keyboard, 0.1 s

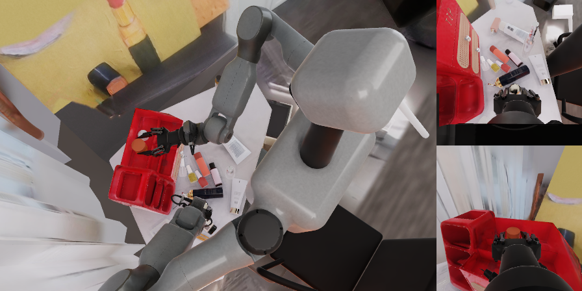R -283 1228 350, -93 34 -10, -11 0 99, 58. L -56 1392 154, 12 94 32, 94 0 -35, 39. Camera 1422, 0 96 27, 100 0 0

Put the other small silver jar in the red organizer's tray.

L> x39
